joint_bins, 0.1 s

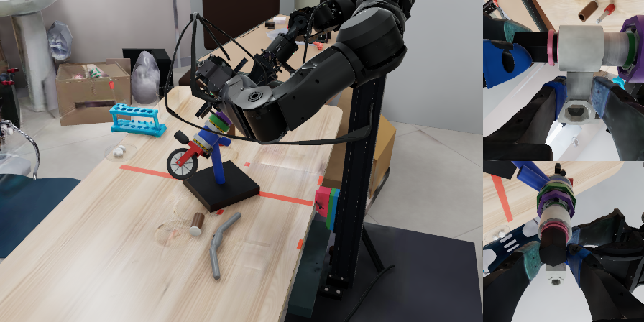R joints 43 60 -63 123 -71 36 20, 281 -38 256, 48 59 -65, -17 79 59, 21. L joints -60 -40 72 90 73 -4 -45, 325 -11 250, 16 -78 -61, 48 60 -64, 20. Camera -55 1004 776, 27 -79 -55, -95 -32 0

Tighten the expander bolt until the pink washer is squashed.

116 125 142 128 164 142 107 0 128 128 128 128 128 128 128 0
